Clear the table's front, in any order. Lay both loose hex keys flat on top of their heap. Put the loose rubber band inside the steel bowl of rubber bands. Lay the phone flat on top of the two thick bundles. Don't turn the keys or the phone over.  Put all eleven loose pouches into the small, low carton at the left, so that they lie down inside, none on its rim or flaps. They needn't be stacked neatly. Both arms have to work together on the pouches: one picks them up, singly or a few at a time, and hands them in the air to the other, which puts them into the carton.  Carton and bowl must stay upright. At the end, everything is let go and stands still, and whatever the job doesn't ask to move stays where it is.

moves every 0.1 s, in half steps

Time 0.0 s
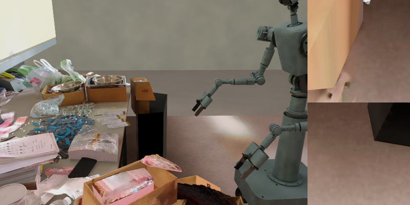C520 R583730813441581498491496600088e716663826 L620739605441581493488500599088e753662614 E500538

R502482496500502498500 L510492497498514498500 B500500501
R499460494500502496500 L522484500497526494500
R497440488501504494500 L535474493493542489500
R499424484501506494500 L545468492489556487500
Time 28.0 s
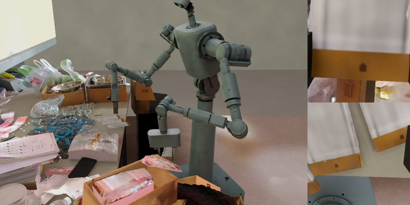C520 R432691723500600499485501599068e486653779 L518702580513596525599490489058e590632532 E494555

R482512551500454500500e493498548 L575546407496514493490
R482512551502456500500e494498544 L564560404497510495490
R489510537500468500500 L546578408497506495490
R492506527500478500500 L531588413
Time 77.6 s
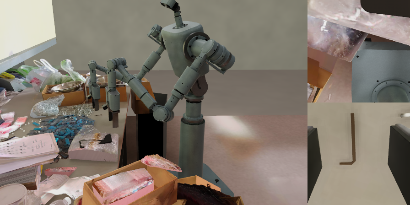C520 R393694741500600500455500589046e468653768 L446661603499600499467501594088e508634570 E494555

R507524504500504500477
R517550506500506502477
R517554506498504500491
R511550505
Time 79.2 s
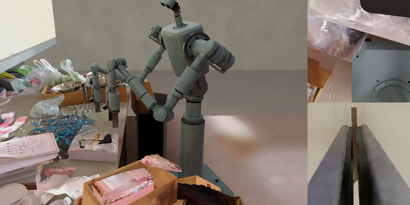C520 R397698742501600499457501590002e472655769 L446661603499600499467501594088e508634570 E494555

R498474500
R496492499
hold
hold
R484500515
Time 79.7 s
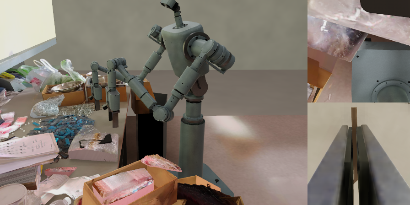C520 R396696742500600499457501590002e471654769 L446661603499600499467501594088e508634570 E494555

R468498530
R447496551
R429494565
R418492575
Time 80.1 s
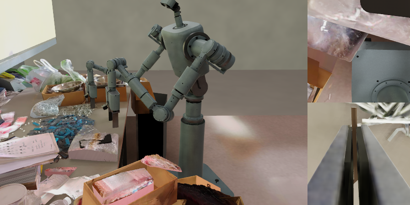C520 R384695753500600499457501590002e462650774 L446661603499600499467501594088e508634570 E494555

R413492580
R413492582
R413492580
R421494572
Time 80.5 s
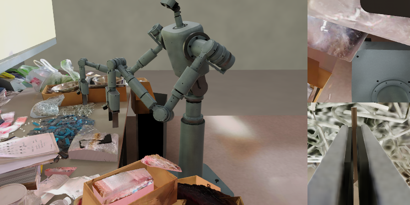C520 R366695770500600499457501590002e450641781 L446661603499600499467501594088e508634570 E494555

R432496562
R461516536
R484534515
R497536503
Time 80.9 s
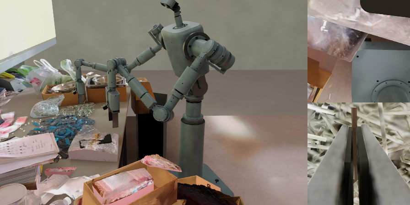C520 R358697777499600499458500591002e444636783 L446661603499600499467501594088e508634570 E494555

R502530500
R502516500500500500514
R500504500500500500513
R498500500500500500505
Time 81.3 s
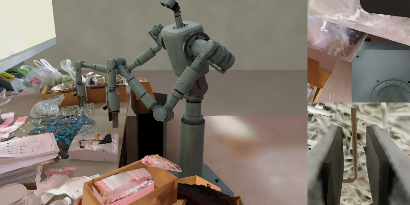C520 R358701777499600499458500591015e445636784 L446661603499600499467501594088e508634570 E494555

hold
hold
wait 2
R502476500
R502452499
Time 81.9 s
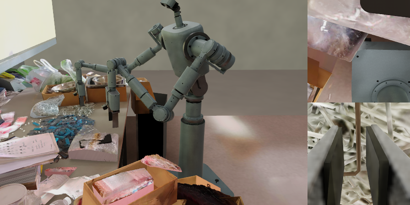C520 R359699777501600499457501590015e445637784 L446661603499600499467501594088e508634570 E494555

R518434492500500500540
R539424484500500500540
R563432476501500502540
R583446470501500502536
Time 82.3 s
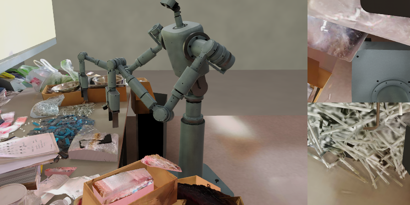C520 R366685774500600500458500591066e447639783 L446661603499600499467501594088e508634570 E494555

R568462475500498500521
R547474484500500500505
R522488493
R507498497
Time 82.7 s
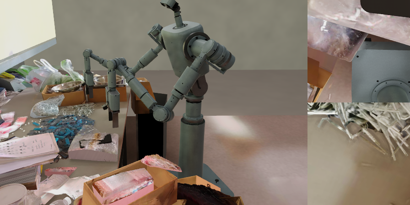C520 R377679770500600500457500590088e452643783 L446661603499600499467501594088e508634570 E494555

hold
hold
hold
hold
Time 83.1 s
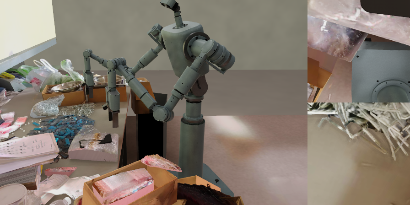C520 R377679770500600500457500590088e453643783 L446661603499600499467501594088e508634570 E494555

hold
hold
hold
hold
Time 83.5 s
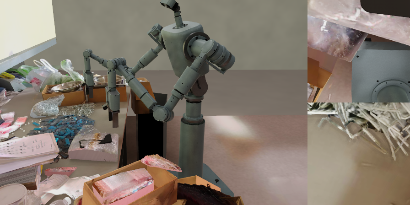C520 R377679770500600500457500590088e453643783 L446661603499600499467501594088e508634570 E494555

hold
hold
hold
hold
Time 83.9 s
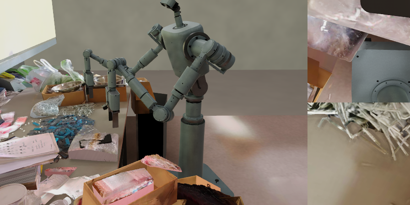C520 R377679770500600500457500590088e453643783 L446661603499600499467501594088e508634570 E494555

done
